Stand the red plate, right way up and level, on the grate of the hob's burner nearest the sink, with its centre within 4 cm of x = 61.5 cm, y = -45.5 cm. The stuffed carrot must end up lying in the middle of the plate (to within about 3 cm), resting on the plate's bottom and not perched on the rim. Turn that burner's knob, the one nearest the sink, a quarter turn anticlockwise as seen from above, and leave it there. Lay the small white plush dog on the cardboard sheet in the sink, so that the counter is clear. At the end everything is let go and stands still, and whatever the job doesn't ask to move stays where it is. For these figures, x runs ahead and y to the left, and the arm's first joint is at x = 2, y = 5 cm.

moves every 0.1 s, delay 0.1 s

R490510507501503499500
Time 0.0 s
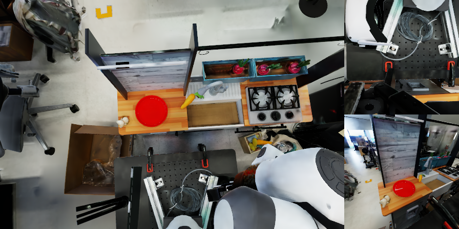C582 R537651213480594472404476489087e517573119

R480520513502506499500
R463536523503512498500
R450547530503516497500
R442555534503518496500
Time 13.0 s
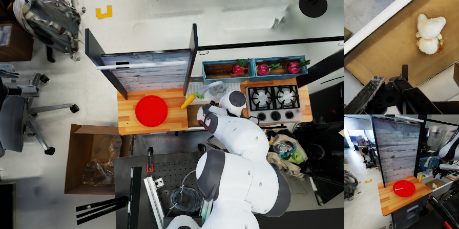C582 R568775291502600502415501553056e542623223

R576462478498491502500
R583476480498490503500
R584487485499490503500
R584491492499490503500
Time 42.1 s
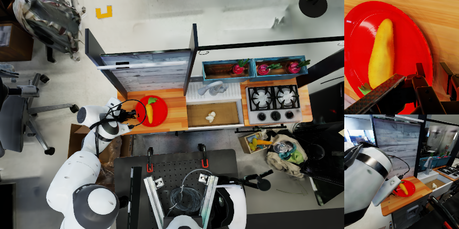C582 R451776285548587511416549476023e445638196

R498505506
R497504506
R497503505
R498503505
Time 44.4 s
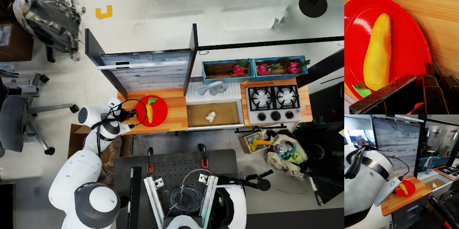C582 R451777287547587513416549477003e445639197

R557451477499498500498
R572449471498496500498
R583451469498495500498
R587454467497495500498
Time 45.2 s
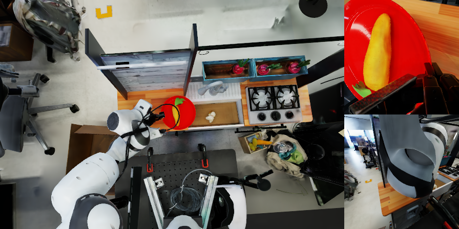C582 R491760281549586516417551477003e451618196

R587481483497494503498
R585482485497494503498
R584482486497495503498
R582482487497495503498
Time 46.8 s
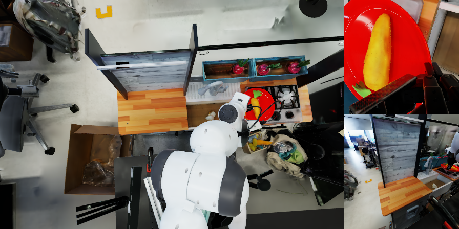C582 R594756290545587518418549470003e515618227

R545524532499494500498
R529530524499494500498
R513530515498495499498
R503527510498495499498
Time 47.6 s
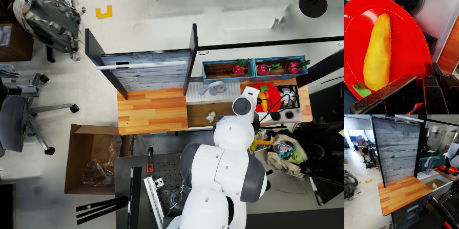C582 R608770299544588519419548466003e531634230

R501499502
hold
hold
hold
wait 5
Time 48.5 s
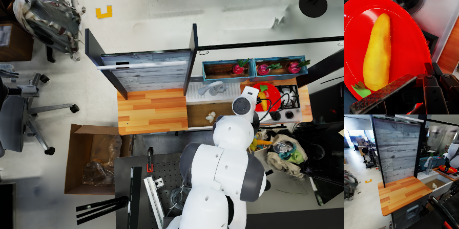C582 R609770300545587519420549466003e531635230

hold
hold
R500499500500500500518
R500499500500500500518
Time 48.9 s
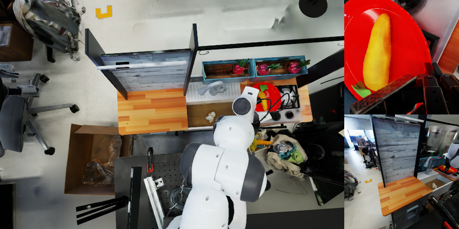C582 R609770300545587520420549465004e531635230

R500499500500500500515
R500499499500500500506
hold
hold
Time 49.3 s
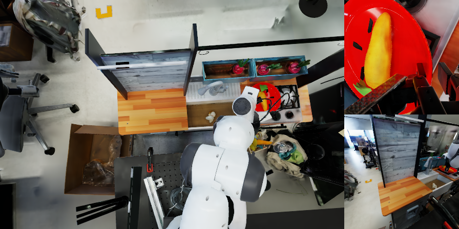C582 R609770300545587520420549465021e531634230

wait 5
R494490497
R489480494
R485467489
R480457484
R476445475
R473437468
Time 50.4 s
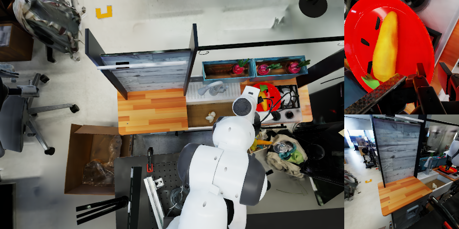C582 R607763299545587521421550464021e528628229

R474441466498502502500
R475447467498502502500
R480465473498502502500
R485480480
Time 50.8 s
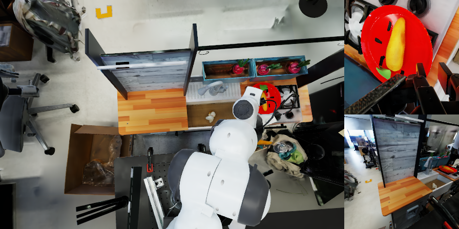C582 R603747294545587521421550465021e523614225

R490491486
R493496490
R496497493
R496496495
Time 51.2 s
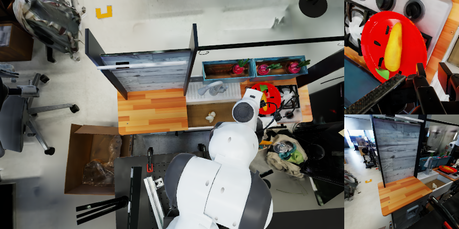C582 R600744290545587520420549465021e521609223

R496495497
R497496497
R498497498
hold
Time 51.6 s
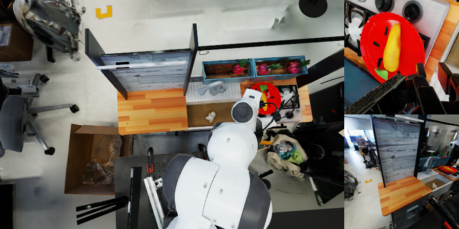C582 R599743290545587519420549465021e520608222

hold
hold
hold
hold
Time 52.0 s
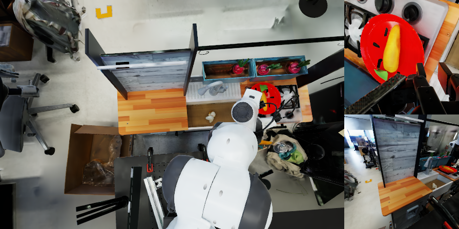C582 R599743289545588519420548465021e520607222

hold
hold
hold
hold
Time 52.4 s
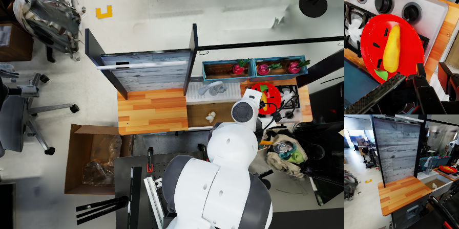C582 R599743289545588519420548465021e520607222

hold
hold
hold
hold
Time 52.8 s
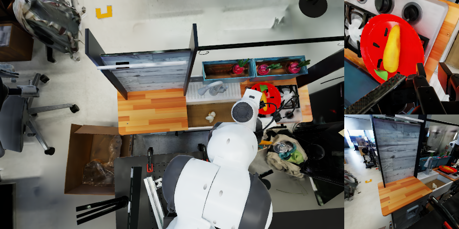C582 R599743289545588519420548465021e520607222

hold
hold
hold
hold
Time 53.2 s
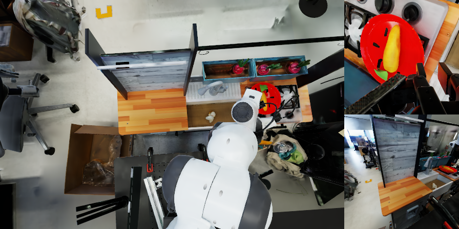C582 R599743289545588519420548465021e520607222

done
